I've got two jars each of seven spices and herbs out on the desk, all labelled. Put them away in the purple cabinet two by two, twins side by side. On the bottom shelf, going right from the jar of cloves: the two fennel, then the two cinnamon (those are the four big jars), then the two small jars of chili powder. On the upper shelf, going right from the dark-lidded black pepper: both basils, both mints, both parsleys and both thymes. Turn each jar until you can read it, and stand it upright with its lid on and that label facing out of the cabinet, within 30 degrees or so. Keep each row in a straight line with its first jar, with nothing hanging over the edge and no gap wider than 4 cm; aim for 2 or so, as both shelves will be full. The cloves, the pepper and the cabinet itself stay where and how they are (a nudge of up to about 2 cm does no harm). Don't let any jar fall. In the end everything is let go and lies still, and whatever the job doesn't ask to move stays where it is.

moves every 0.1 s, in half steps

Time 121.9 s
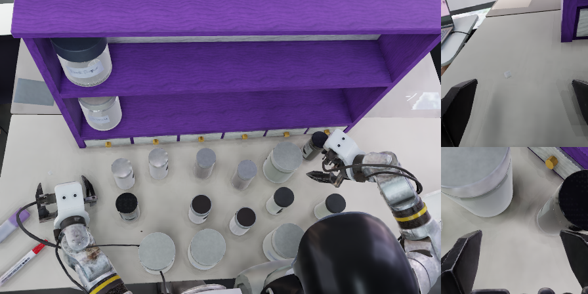C565 R585695330454582535559498581066e623663277 L443704318463535586593522531081e489680243

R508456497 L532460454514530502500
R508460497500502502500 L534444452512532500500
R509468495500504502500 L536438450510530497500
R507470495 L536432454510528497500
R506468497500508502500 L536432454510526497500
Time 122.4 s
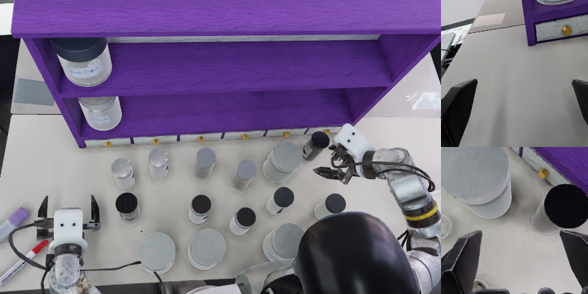C565 R586687330454581537560498580066e624660278 L451695306484530594598518510081e490676230

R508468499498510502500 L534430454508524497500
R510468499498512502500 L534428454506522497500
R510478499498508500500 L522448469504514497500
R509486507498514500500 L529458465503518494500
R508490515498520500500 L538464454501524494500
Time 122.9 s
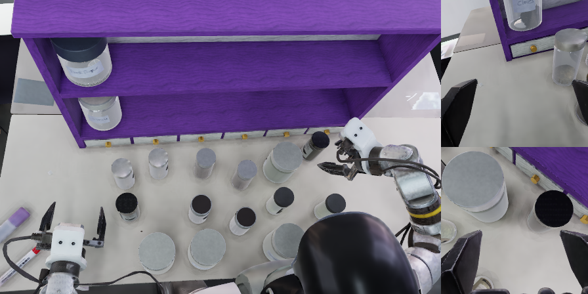C565 R587682331456580540565498576066e624658281 L459684298501527596599515494081e491671222

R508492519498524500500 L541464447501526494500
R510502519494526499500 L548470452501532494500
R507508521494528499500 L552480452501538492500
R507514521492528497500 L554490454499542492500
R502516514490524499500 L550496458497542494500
